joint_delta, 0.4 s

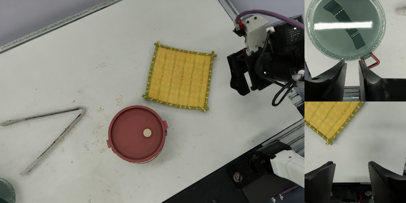R joints -5 66 70 -66 -2 -4, 237 -321 204, 48 0 -88, 1 -100 0, 54. L joints 29 93 72 -58 10 26, 269 442 111, 25 -5 -97, 3 -100 6, 19. Camera 158 2 775, 23 -14 -96, -48 -88 1

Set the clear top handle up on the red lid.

R500500500500500500499 L564533532546512548501
